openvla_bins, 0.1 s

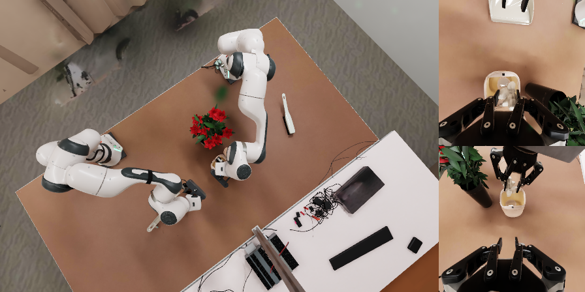R -130 241 1226, 25 -18 95, 72 70 -6, 37. L 11 116 1274, -28 1 96, -67 -71 -19, 46. Camera 1472, 0 -14 -99

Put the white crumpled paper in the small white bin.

128 128 128 128 128 128 104 128 128 128 128 128 128 20
